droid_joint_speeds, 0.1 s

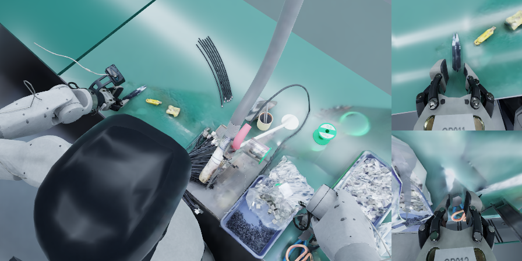R joints 50 -60 -81 -109 58 24 41, 368 -312 15, 0 -9 -100, 2 -100 9, 33. L joints -10 35 44 -126 30 -2 -19, 312 444 24, 74 -9 -67, -18 -98 -7, 36. Camera 17 -169 1094, 31 28 -91, 67 -74 0

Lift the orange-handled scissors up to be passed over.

[0.50, 0.09, -0.11, -0.08, 0.10, 0.02, 0.37, 0.73, 0.00, 0.00, 0.00, 0.00, 0.00, 0.00, 0.00, 0.71]
